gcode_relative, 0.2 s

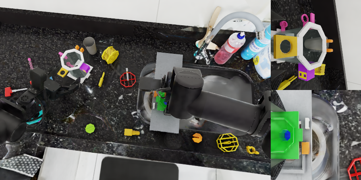R 399 -63 32, 0 0 -100, 100 -1 0, 96. L 475 366 65, 80 -33 -50, -39 -92 -1, 102. Camera 160 48 884, 31 4 -95, 12 -99 0

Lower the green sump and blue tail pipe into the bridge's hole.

T1 G91 G1 X0.2 Y0.0 Z-5.2 A0.0 B-0.1 C0.0 S80.9
T2 G91 G1 X0.0 Y0.4 Z0.0 A0.0 B0.0 C0.0 S102.3
